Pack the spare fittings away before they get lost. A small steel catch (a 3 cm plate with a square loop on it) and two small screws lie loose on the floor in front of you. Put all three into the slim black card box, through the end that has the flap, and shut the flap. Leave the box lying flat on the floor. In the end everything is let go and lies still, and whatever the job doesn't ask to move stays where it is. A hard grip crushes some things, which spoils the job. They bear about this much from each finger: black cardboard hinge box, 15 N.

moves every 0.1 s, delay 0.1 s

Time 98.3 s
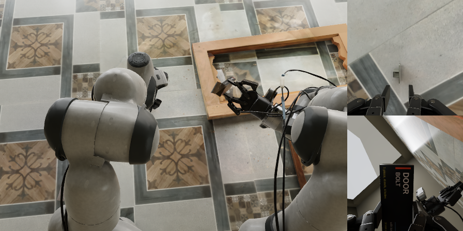C567 R550745384417497556461574446049e589640295 L475789381499600501590501456034e468638300

L501519504
L502514504
L503510505
L503508506
L503507506
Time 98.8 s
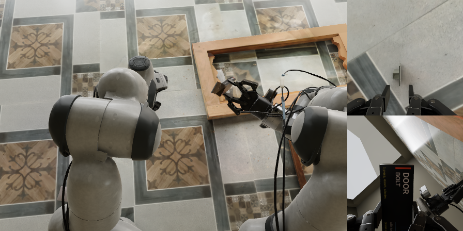C567 R550745384417497556461574446049e589640295 L474792380499600501590501456034e468640303

L503507506
L503507506
L502506505
L501504504
L501502503
hold
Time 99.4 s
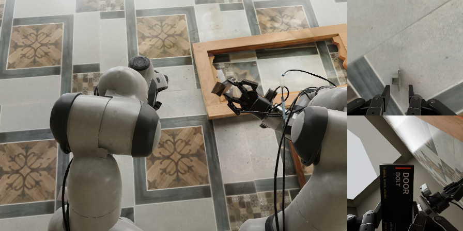C567 R550745384417497556461574446049e589640295 L475794382500600500589500455034e468641304

hold
L501498499
L500498498
L500498498
L500498498
